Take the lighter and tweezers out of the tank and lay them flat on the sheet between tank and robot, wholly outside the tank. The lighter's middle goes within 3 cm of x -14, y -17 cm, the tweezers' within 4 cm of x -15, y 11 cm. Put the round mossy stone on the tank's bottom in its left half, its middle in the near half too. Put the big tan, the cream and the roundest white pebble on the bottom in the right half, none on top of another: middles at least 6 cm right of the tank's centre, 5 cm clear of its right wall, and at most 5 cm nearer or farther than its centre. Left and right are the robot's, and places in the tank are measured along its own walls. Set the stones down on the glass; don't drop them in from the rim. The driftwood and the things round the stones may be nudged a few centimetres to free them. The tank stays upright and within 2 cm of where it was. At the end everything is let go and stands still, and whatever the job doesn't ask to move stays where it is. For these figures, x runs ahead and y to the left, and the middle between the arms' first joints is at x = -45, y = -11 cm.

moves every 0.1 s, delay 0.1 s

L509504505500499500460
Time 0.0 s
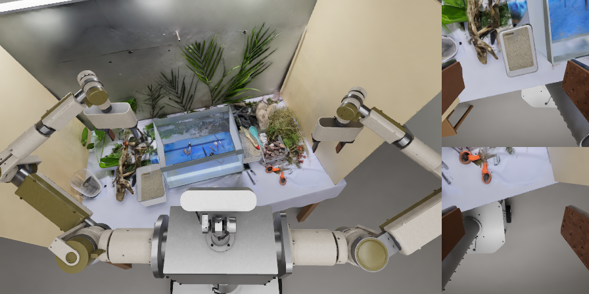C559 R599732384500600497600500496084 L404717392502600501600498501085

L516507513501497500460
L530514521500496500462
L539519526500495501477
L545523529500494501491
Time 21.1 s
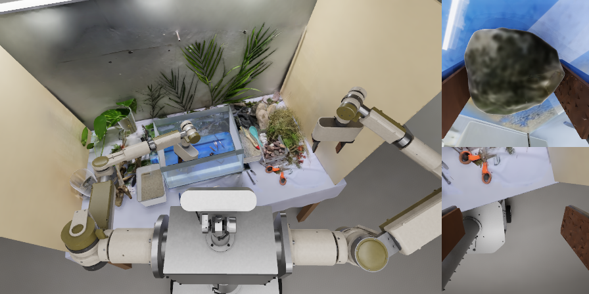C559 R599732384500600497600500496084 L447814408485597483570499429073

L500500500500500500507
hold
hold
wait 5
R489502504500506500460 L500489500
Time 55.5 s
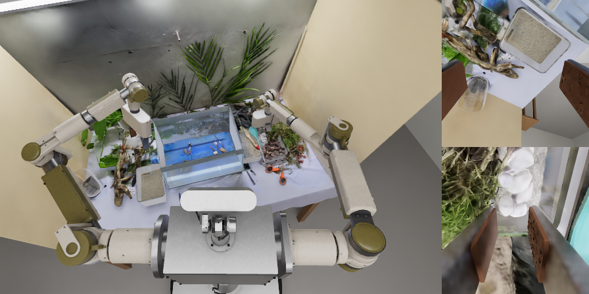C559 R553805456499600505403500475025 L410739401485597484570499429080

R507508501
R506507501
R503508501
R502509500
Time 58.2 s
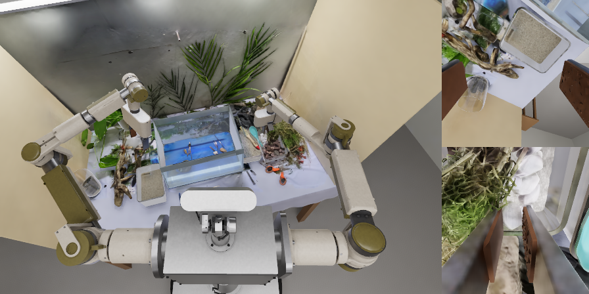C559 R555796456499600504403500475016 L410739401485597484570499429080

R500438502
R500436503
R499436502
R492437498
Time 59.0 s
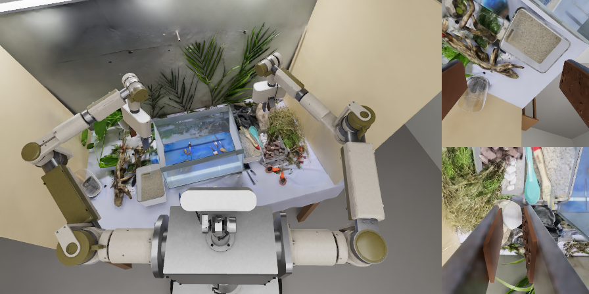C559 R545749451499600505403500476016 L410739401485597484570499429080

R449483473
R445492470
R445497470
R445499470
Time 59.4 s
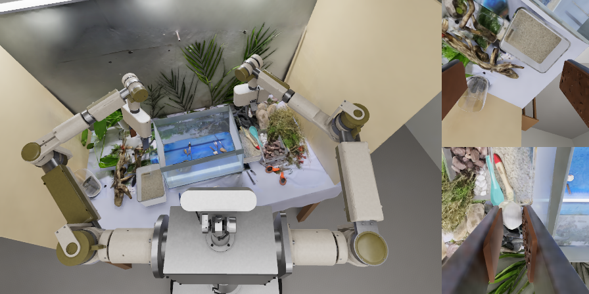C559 R522744439499600505403501476016 L410739401485597484570499429080

R445499469
R446503469
R446508470
R454525474
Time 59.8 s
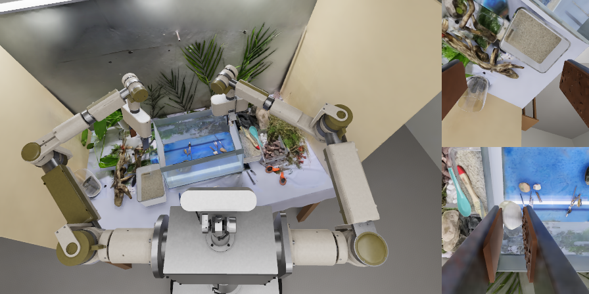C559 R500745427500600505403501476016 L410739401485597484570499429080

R461539478
R477553485
R488560491
R496563495
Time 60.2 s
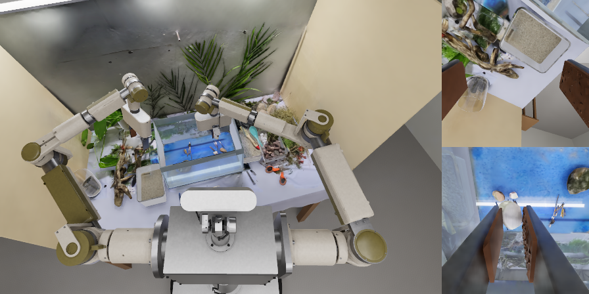C559 R488765421499600506403501476016 L410739401485597484570499429080

R499564497
R501564497
R501564497
R500559497
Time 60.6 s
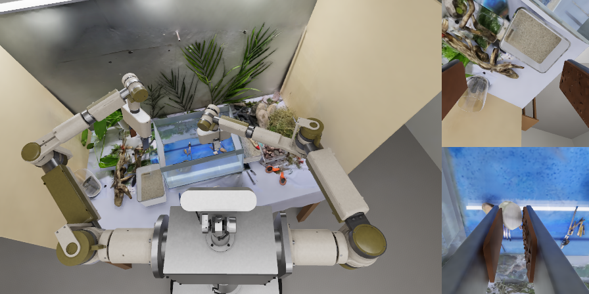C559 R488794421499600506403501476016 L410739401485597484570499429080

R500555497
R500541497
R500528497
R500513498
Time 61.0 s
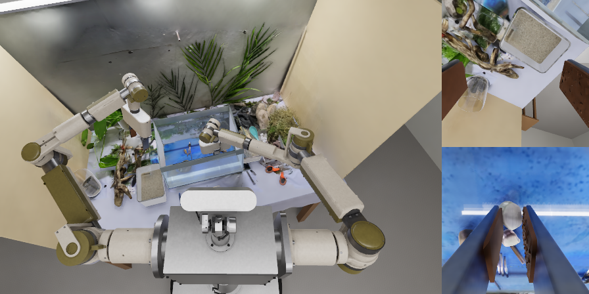C559 R488809421499600505403500476016 L410739401485597484570499429080

R500503499
hold
hold
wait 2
R500500500500500500514
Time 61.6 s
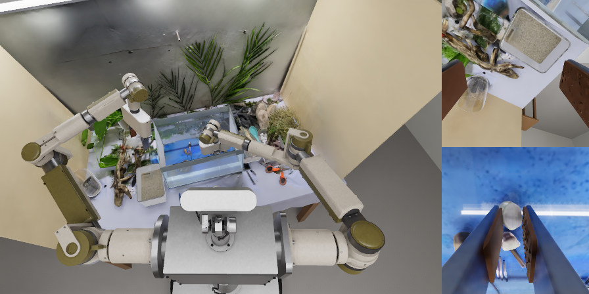C559 R488809421499600505403500476016 L410739401485597484570499429080

R500500500500500500508
hold
hold
hold
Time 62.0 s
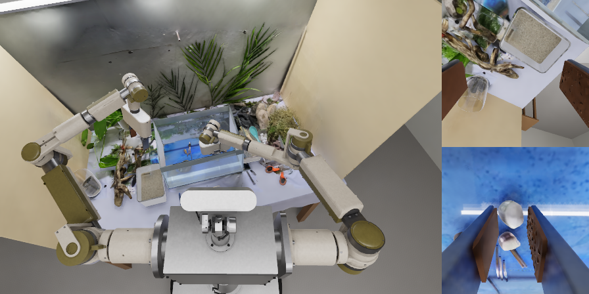C559 R488809421499600505403500476024 L410739401485597484570499429080

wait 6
R500489500
R500478500
R500461501
R501449502
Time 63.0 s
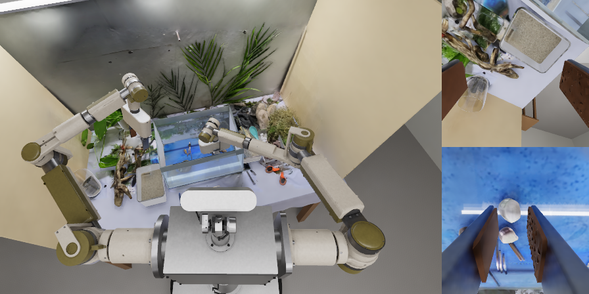C559 R488801420499600504403500475024 L410739401485597484570499429080

R500441503
R500438503
R500437503
R500437502
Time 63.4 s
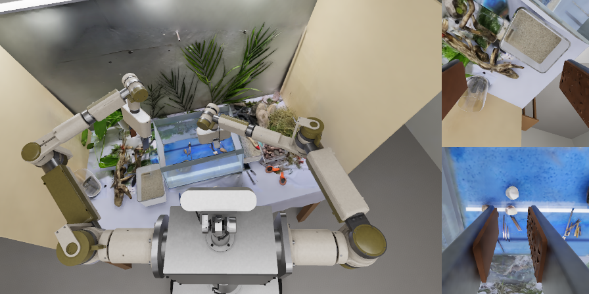C559 R488776420499600504403500475024 L410739401485597484570499429080

R502437503
R504437504
R517444508
R530451511
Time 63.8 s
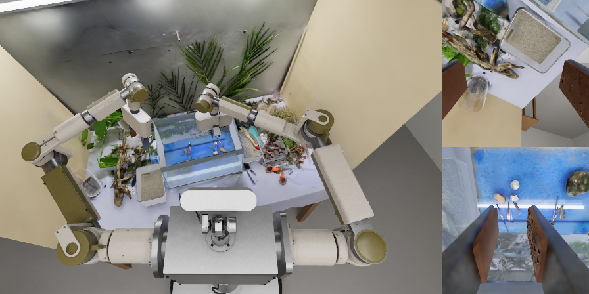C559 R491752421499600505403500475024 L410739401485597484570499429080

R533468512
R531481511
R518492506
R505498502
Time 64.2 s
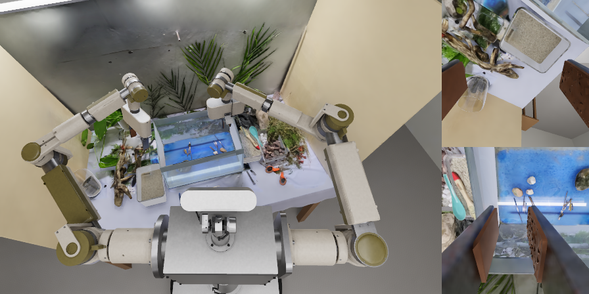C559 R503742425500600505403501476024 L410739401485597484570499429080

hold
hold
hold
hold
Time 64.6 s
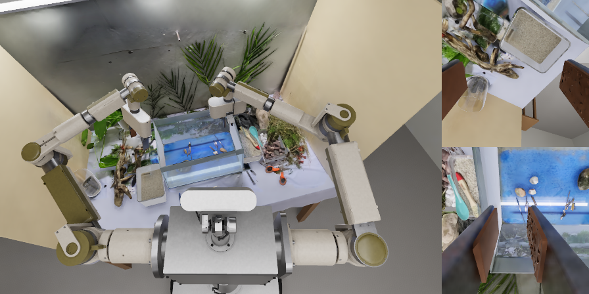C559 R503742425500600505403501476024 L410739401485597484570499429080

hold
hold
hold
hold
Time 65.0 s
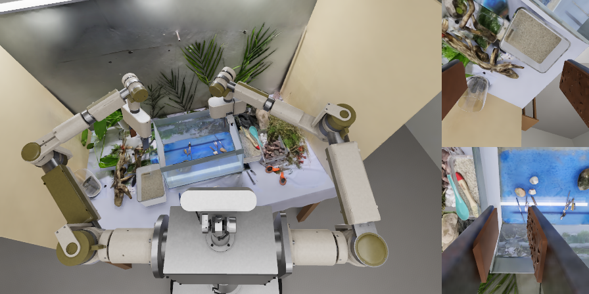C559 R503742425500600505403501476024 L410739401485597484570499429080

hold
hold
hold
hold
